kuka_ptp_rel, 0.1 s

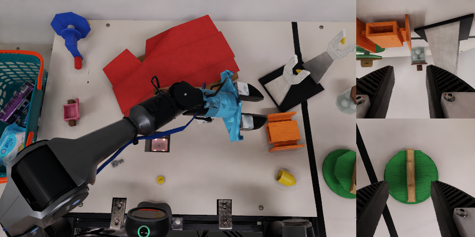R joints -86 62 -40 31 62 -77, 128 -474 123, 47 -18 -86, -35 -94 1, 53. L joints -49 122 -90 -73 29 -85, 306 -225 111, 14 -83 -54, 99 11 8, 39. Camera 110 -32 700, 27 1 -96, 1 -100 -1

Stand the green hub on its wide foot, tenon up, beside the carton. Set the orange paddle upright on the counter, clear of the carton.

R: GRIP(51.9)
L: PTP_REL {A1 0.05, A2 0.22, A3 0.24, A4 -0.32, A5 0.07, A6 -0.08}
L: GRIP(37.6)
